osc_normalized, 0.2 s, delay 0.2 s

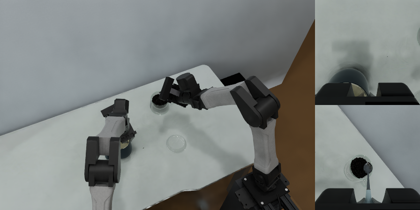R 491 -233 156, 75 13 -65, 55 -66 51, 12. L 444 31 66, 34 -16 -93, -1 -99 16, 9. Camera -173 213 1175, 53 -27 -80, -46 -89 0

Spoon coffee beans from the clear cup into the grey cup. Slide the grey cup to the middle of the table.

[0.002, 0.001, -0.009, 0.000, 0.000, 0.000, 1.00, -0.003, 0.003, -0.005, 0.000, 0.000, 0.000, 1.00]
